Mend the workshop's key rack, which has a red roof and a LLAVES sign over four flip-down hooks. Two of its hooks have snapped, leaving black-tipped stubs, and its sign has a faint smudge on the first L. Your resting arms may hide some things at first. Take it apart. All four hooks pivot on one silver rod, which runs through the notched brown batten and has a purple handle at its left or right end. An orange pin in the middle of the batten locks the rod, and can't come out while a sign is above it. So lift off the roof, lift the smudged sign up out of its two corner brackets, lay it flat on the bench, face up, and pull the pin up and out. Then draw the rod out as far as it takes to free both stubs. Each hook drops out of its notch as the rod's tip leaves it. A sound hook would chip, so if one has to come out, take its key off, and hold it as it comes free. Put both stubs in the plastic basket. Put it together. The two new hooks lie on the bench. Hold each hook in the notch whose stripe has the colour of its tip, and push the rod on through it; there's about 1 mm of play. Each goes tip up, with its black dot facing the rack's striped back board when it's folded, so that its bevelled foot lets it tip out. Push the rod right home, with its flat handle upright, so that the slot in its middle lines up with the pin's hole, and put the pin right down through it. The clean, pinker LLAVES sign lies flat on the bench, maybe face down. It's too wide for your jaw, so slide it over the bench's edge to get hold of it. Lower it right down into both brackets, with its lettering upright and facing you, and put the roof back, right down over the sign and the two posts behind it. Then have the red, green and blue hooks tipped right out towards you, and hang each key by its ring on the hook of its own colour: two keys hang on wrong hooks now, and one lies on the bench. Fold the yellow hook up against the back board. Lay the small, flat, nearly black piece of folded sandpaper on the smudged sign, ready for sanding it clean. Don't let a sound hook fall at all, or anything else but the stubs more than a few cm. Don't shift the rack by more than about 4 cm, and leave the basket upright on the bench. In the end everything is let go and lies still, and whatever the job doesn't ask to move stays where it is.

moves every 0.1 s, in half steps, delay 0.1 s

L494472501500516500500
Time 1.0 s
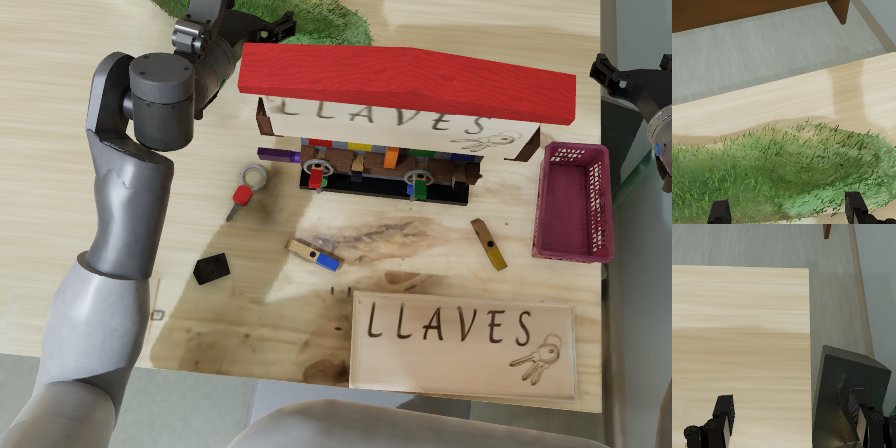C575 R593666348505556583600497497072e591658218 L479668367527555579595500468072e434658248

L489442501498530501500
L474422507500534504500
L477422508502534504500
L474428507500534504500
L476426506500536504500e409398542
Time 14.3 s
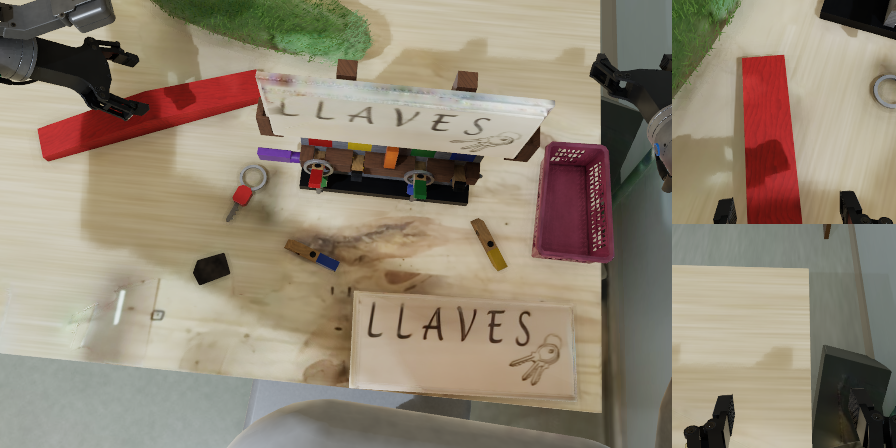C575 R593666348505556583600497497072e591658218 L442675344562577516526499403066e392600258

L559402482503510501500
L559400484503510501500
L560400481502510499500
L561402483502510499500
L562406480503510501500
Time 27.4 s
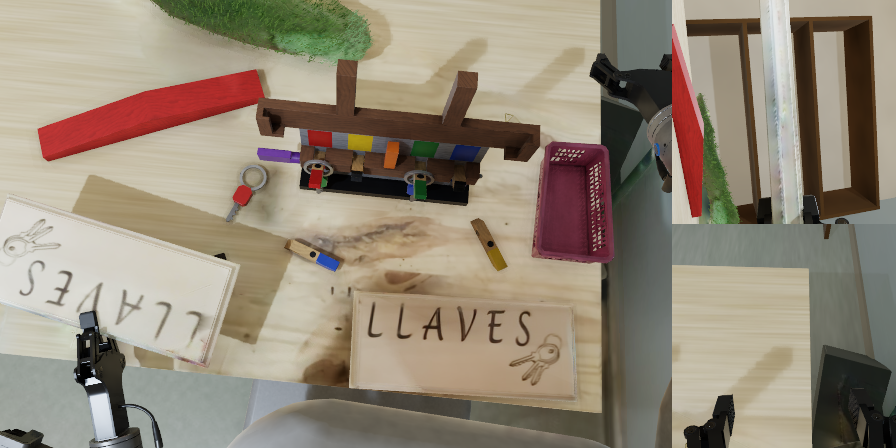C575 R593666348505556583600497497072e591658218 L428682272479482596498402481017e421627168

L439532462488484499490
L460522476492490502490
L461524478491492500490e537496480
L451528472490488498490e545496478
L436532462488484499490
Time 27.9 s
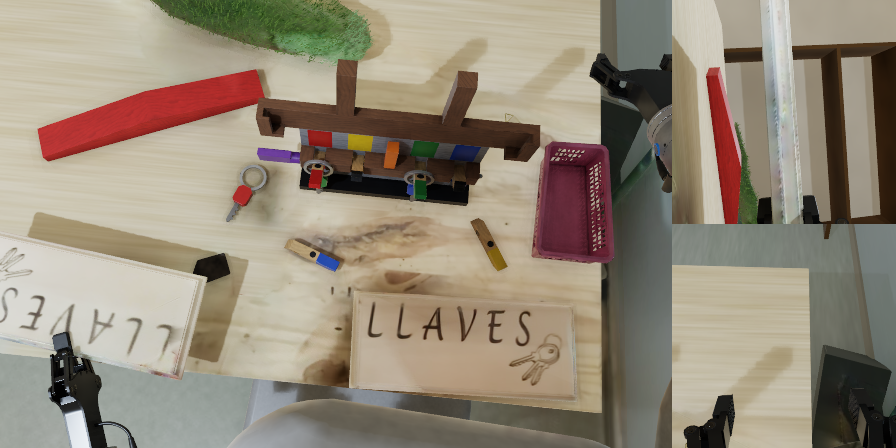C575 R593666348505556583600497497072e591658218 L416690264469492595499400491017e429625162

L460520476492490502490
L466524479494492501490e521504493
L464530479493490499490e525508496
L461530478493490499490
L472520486496492500490
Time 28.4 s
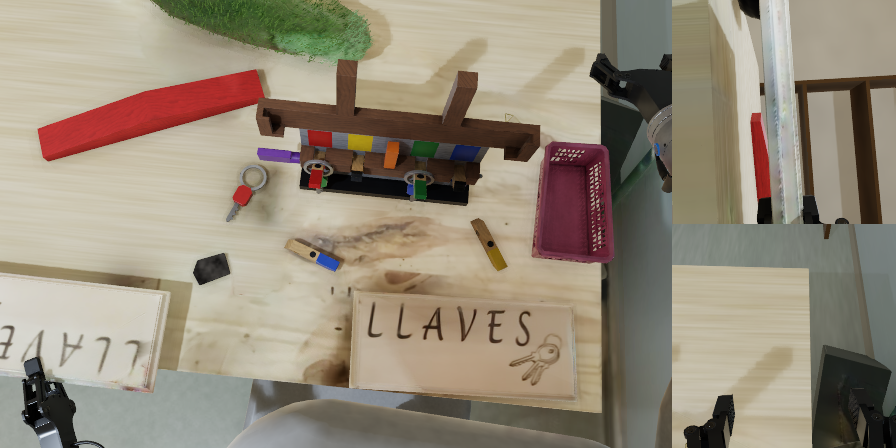C575 R593666348505556583600497497072e591658218 L405697258461499592499400499017e434626161

L485520492
L493520499
L496518502
L499512503e514514504
L501510502e513512502
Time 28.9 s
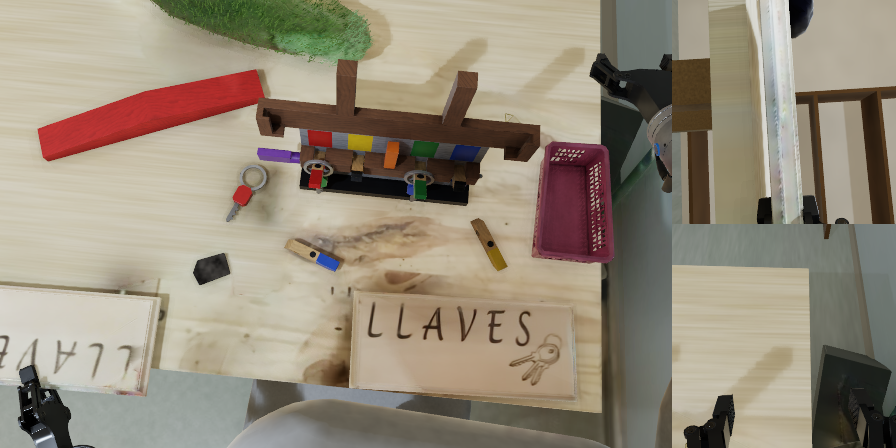C575 R593666348505556583600497497072e591658218 L403702257459500591500400500017e435629162

L501510502
L499510503
L502510504
L502510504
L504506503500500500524
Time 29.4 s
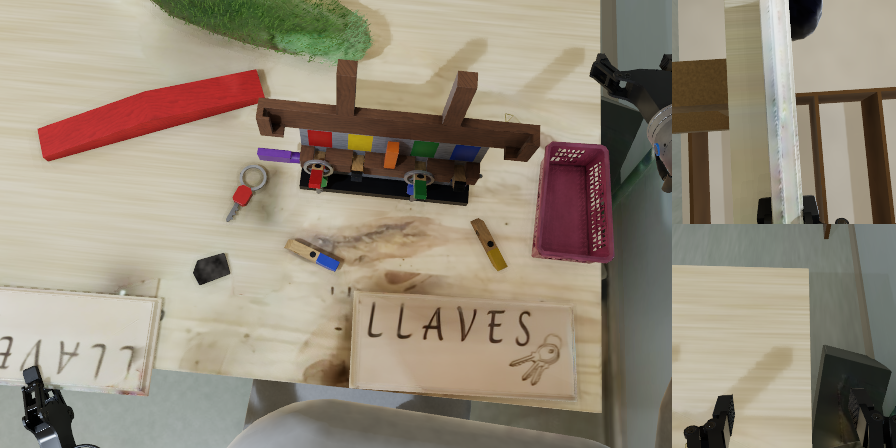C575 R593666348505556583600497497072e591658218 L403705257459499591500400499017e436631163

L503506501497500499524
L503504501499500498520
hold
hold
hold
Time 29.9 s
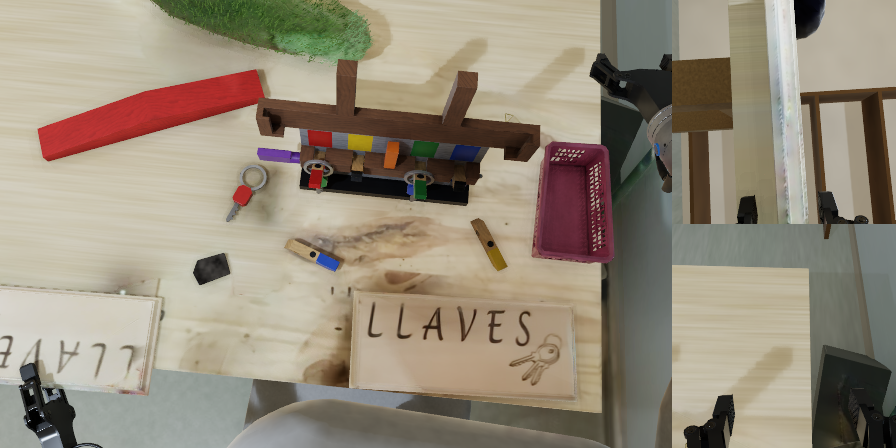C575 R593666348505556583600497497072e591658218 L403706257459500591499400500039e436631163

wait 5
L497500470498502505500
L496500441496504509500
L495504435494504510500
L496502463492508518500
L498500488488514529500
L496498497489516535507
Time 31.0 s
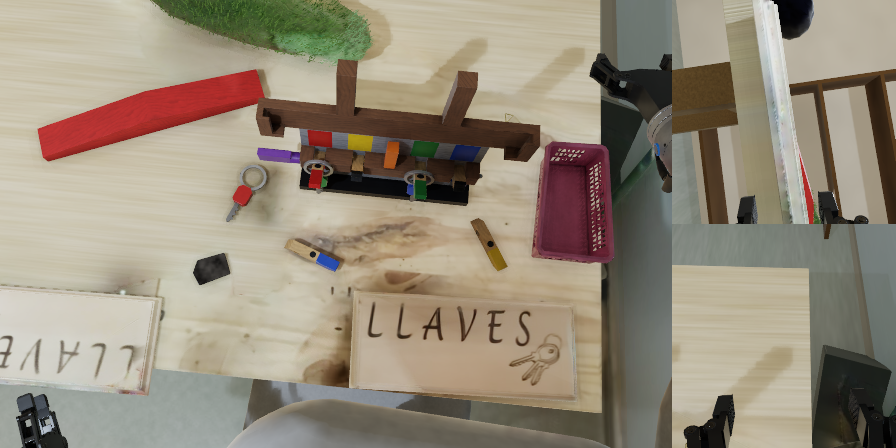C575 R593666348505556583600497497072e591658218 L403705247465499594514401504039e435629162

L497498499489514535507e498500501
L498500501488514533507e500498500
L496498500488514533500
L497498499488514536505
L497498499488514536500
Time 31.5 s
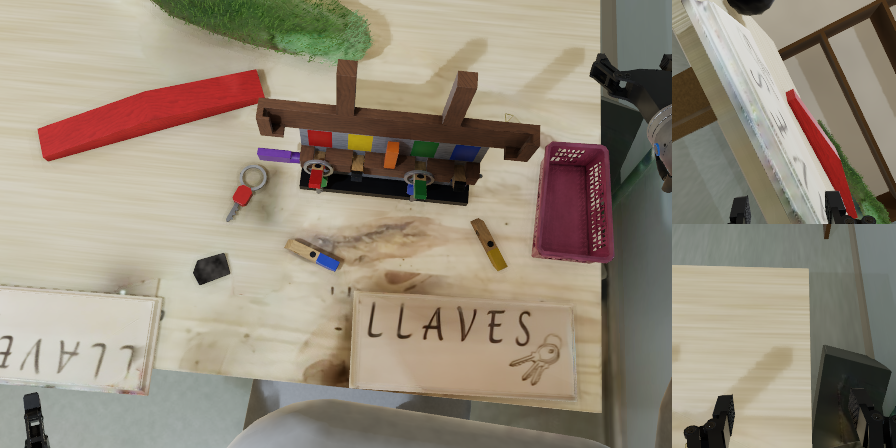C575 R593666348505556583600497497072e591658218 L403705247478500598545411510049e433628163

L497500499488514533505
L496500497488516533500
L497500499487516534505
L497498499487514534500e493484495
L498496501489514535505e494486494
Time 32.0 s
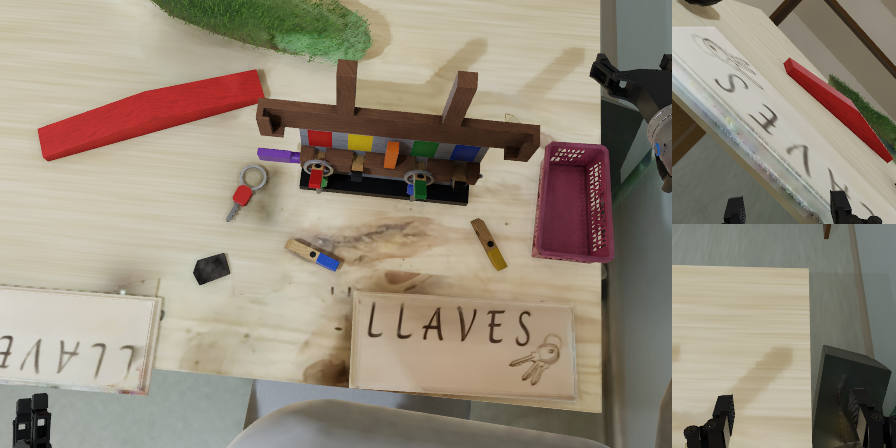C575 R593666348505556583600497497072e591658218 L404705247491506599571430510056e428625163

L495496498489514535500
L497496499488514533505
L497496499489514535500
L500496500489516535505
L500498500488516533500
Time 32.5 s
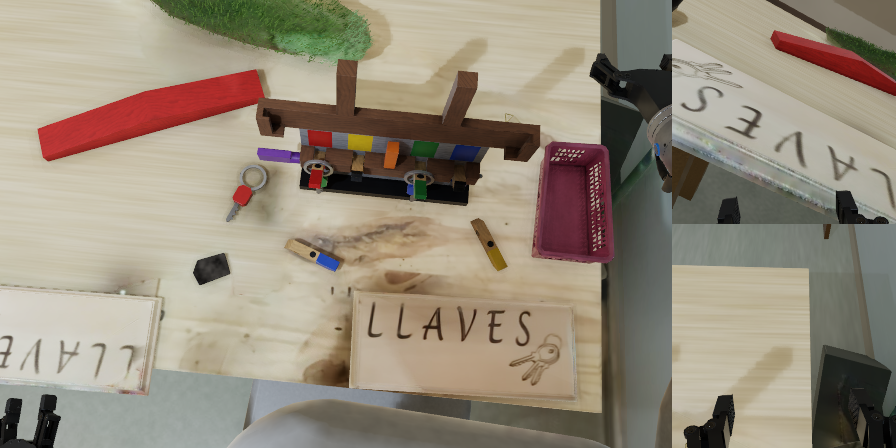C575 R593666348505556583600497497072e591658218 L404705247500514599590457506062e425620162

L500498500488516533505
L500496500488514533500
L500496500488514533505e508478489
L499496498488516533500e520484482
L493494504491512534500
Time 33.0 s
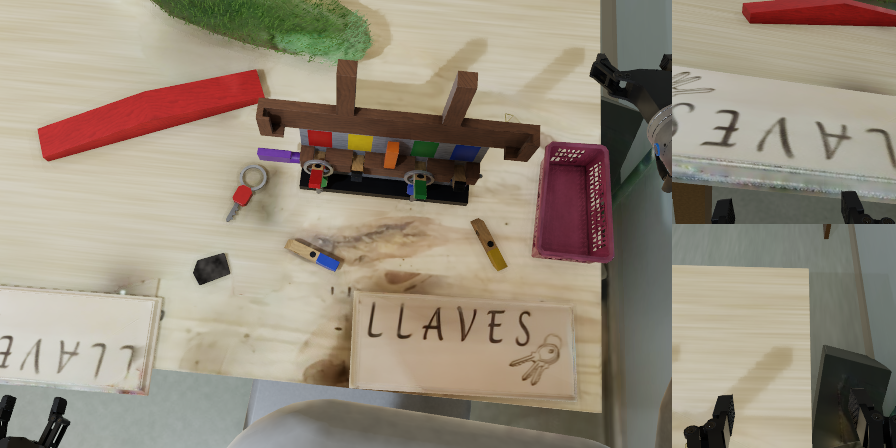C575 R593666348505556583600497497072e591658218 L405706247508526596599486495069e422615161

L493494508491512534500
L499496523496508518500
L500498534e517514498
L505500556e516526500
L505496572
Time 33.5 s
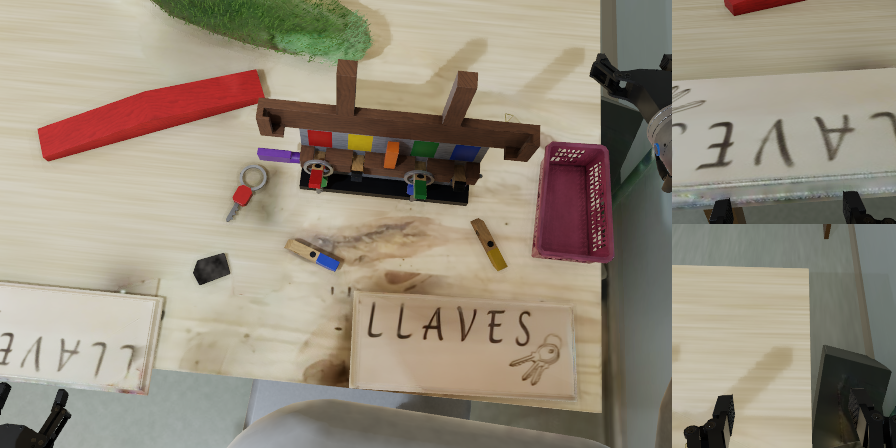C575 R593666348505556583600497497072e591658218 L404706253510532594600499490070e425614160

L504494554
L506494554
L507500564
L507496560e503526510
L500500500500500500500
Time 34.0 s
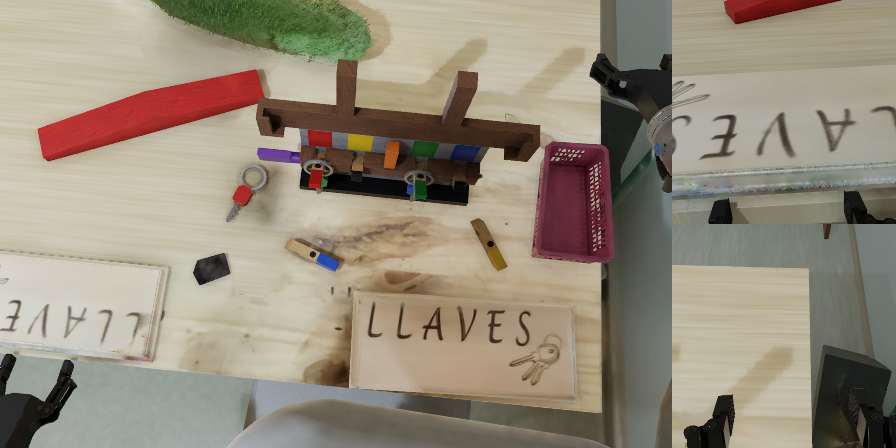C575 R593666348505556583600497497072e591658218 L404707260508534594600499491071e425617161

L500500500500500500500
L500506500
L501502493
L499500494
hold
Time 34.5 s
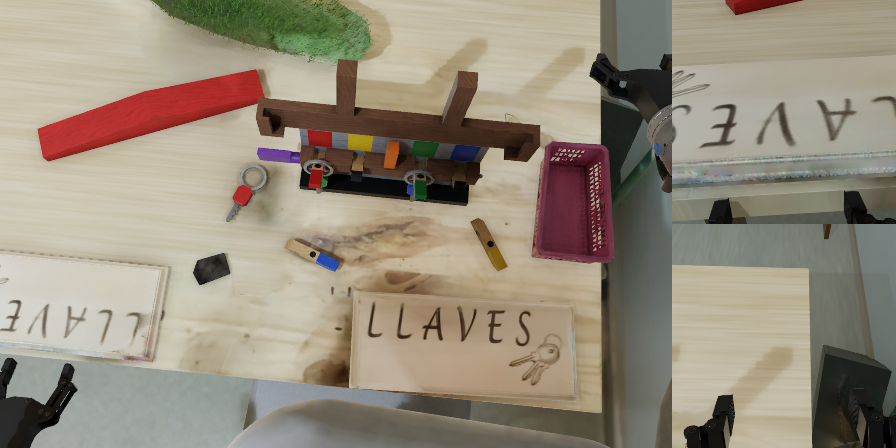C575 R593666348505556583600497497072e591658218 L404707258508534594600499491071e425617160

hold
L501500511
L502498521
L504496529
L504496532
L505496543e504522507
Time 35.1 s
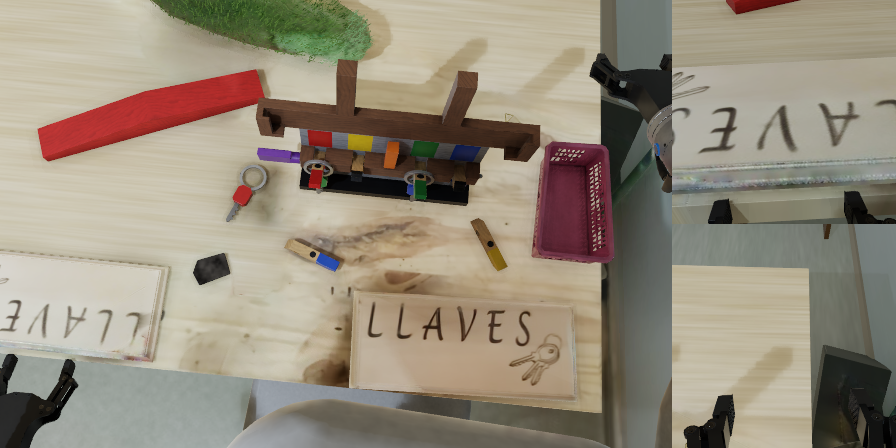C575 R593666348505556583600497497072e591658218 L404708260508536593600499492072e425617160

L508496553e505528509
L509494563507502501500
L500500500500500500500
L500500500
L502504517
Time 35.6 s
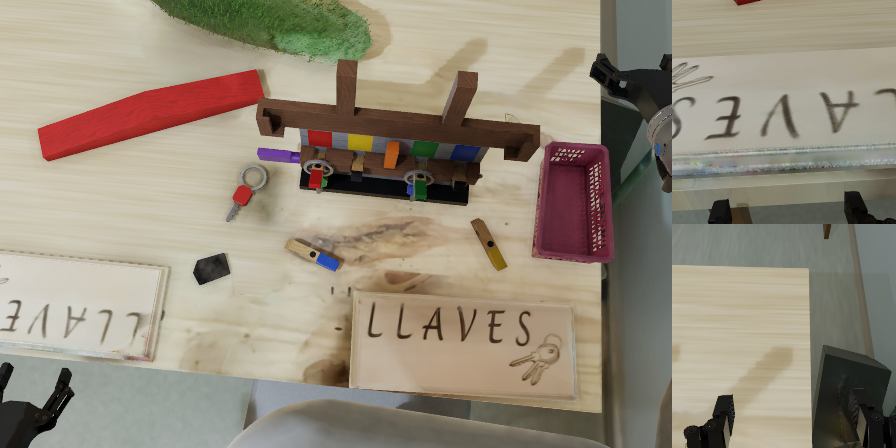C575 R593666348505556583600497497072e591658218 L404708258508537592600500492071e426616160

L501500511
hold
hold
hold
L502498508
L501498515
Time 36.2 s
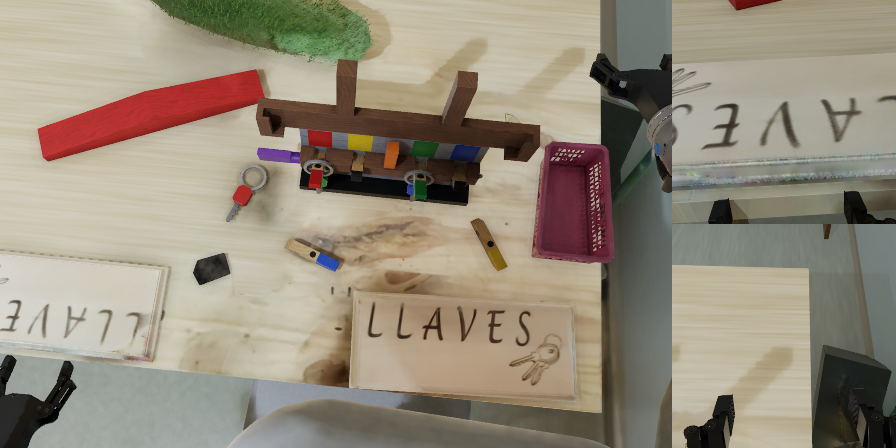C575 R593666348505556583600497497072e591658218 L404708259508536593600499492071e426617160

L502496521
L505496527
L506496533e509518504
L507496542e510526506
L508496548
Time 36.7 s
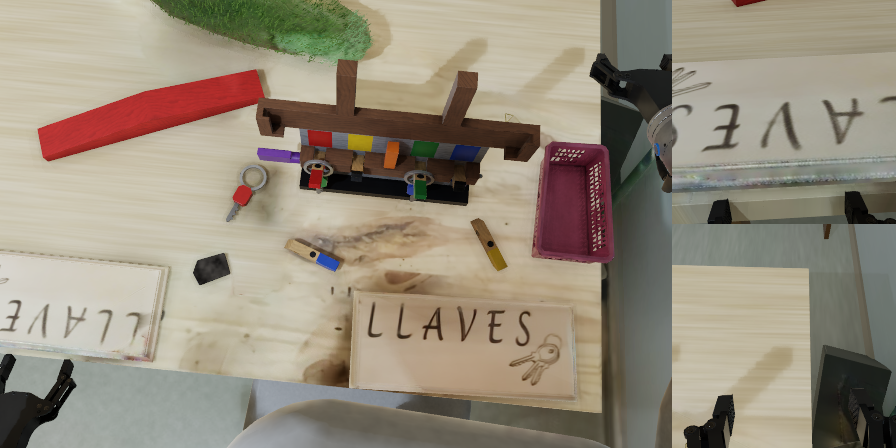C575 R593666348505556583600497497072e591658218 L404708260508538592600499492072e426617160

L510496556507500501500
L509496563507502501500
L500500500500500500500
L500500500500500500500
L502506521
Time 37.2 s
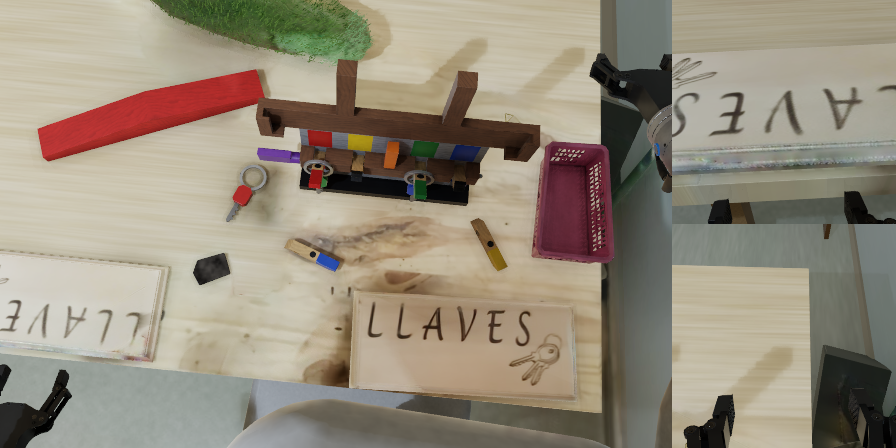C575 R593666348505556583600497497072e591658218 L402708257507540591600500493071e428616159

L505500513
hold
hold
hold
L502488495509502500500
L504474491518504499500
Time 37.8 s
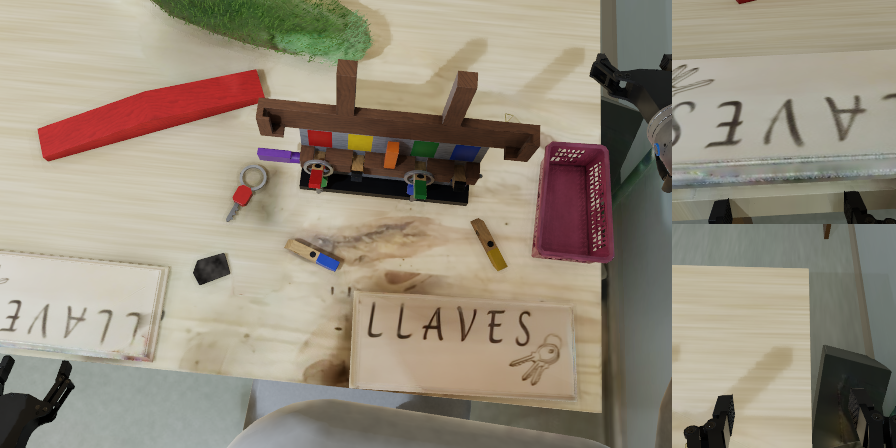C575 R593666348505556583600497497072e591658218 L403707259508536593600500491071e428617160

L505482504511502499500
L504492520
L505496531
L505498531e506518506
L504500532e506520506
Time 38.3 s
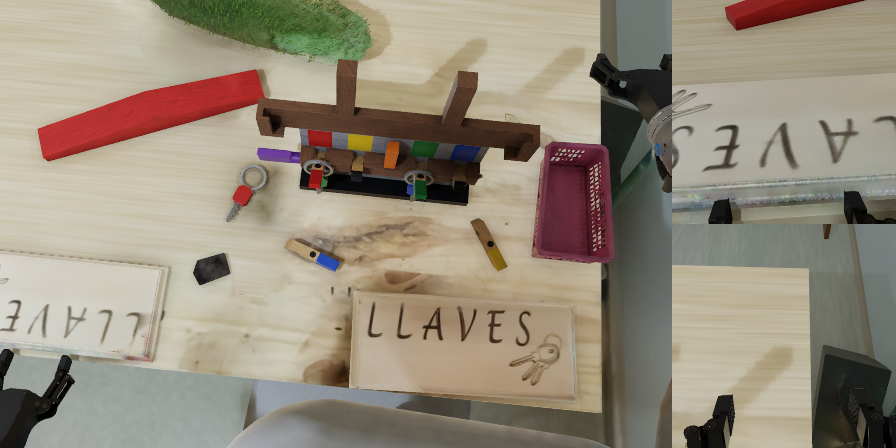C575 R593666348505556583600497497072e591658218 L404705262509532594600500490071e428619160

L504498532
L505498543
L505498552
L506498558
L508498557
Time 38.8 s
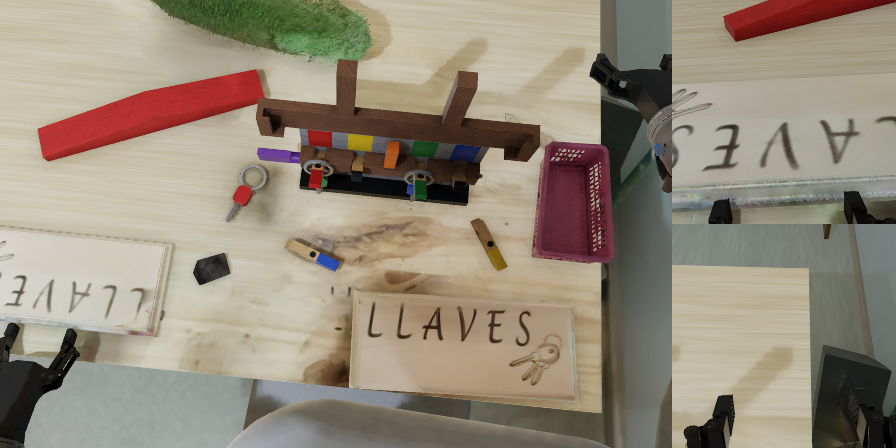C575 R593666348505556583600497497072e591658218 L405705272509532594600500491071e427624163

L510498556
L510498556
L508498553
L508498544
L505498536
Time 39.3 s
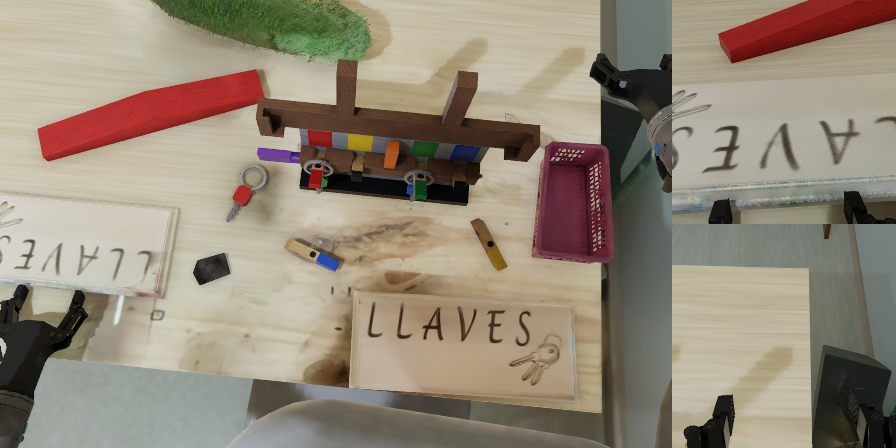C575 R593666348505556583600497497072e591658218 L406705284509532594600500491071e425629166

L505498522
L504498520
L503498519
L504498520
L503498519
